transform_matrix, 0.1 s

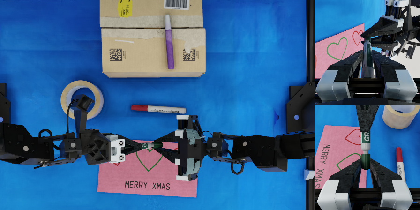R -65 -20 82, 0 86 -51, 100 -1 0, 13. L -63 36 116, 2 -87 -49, -1 -49 87, 15. Camera 10 -4 851, 3 -2 -100, 0 -100 2
right matrix: 0.004 1.000 0.004 -0.065 0.509 -0.005 0.861 -0.020 0.861 -0.001 -0.509 0.082; gripper: 0.013
left matrix: 1.000 -0.006 0.019 -0.063 0.013 -0.491 -0.871 0.036 0.015 0.871 -0.491 0.116; gripper: 0.015

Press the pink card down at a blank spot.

right matrix: 0.000 1.000 0.003 -0.066 0.505 -0.002 0.863 -0.019 0.863 0.002 -0.505 0.083; gripper: 0.000
left matrix: 1.000 -0.006 0.019 -0.063 0.013 -0.482 -0.876 0.029 0.014 0.876 -0.482 0.113; gripper: 0.000
